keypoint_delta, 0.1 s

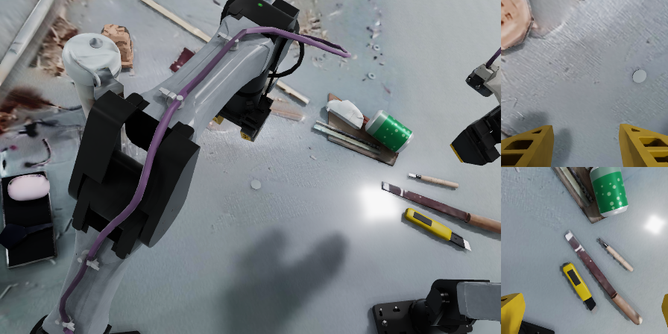R 492 435 352, -1 95 32, 80 -18 57, 92. L 98 554 387, 5 100 8, 88 -1 -47, 41. Camera 697, 20 86 47, 97 -23 0

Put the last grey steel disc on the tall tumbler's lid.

R500500500497500498504498503 L560531474486502471490501494
